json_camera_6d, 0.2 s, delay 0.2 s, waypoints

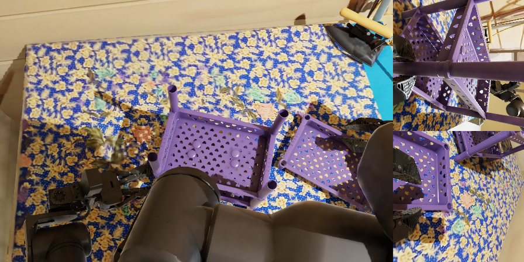R 411 7 1023, -77 -6 64, 43 -77 46, 39. L -86 118 939, 88 -17 44, 34 88 -33, 18. Camera 1030, 1 -35 -94
{"right": {"position": [0.411, 0.007, 1.023], "rotation": [-0.466, -0.630, -0.621, 0.435, -0.775, 0.459], "gripper": 0.039}, "left": {"position": [-0.086, 0.118, 0.939], "rotation": [0.332, -0.438, -0.836, 0.337, 0.882, -0.328], "gripper": 0.018}}

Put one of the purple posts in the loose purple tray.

{"right": {"position": [0.371, 0.023, 1.006], "rotation": [-0.427, -0.598, -0.678, 0.363, -0.800, 0.477], "gripper": 0.040}, "left": {"position": [-0.086, 0.118, 0.939], "rotation": [0.330, -0.445, -0.833, 0.347, 0.878, -0.331], "gripper": 0.000}}
